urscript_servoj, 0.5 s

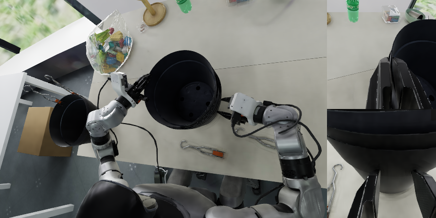R joints -31 -55 11 0 41 21 65, 303 -99 136, 25 92 -31, 96 -27 0, 34. L joints -50 54 1 -15 -104 63 42, 376 124 235, 86 -36 -37, -31 -93 19, 3. Camera 155 -204 718, 20 46 -87, 13 -89 -44
servoj([-0.5416, -0.9531, 0.1878, -0.0032, 0.7097, 0.3632, 1.1310]) # right
rq_move(150) # right
servoj([-0.8804, 0.9353, 0.0192, -0.2575, -1.8226, 1.0918, 0.7258]) # left
rq_move(244) # left

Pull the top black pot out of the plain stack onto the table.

servoj([-1.0770, 1.0215, 0.0805, -0.0687, -1.8976, 1.1880, 0.6187]) # left
rq_move(255) # left
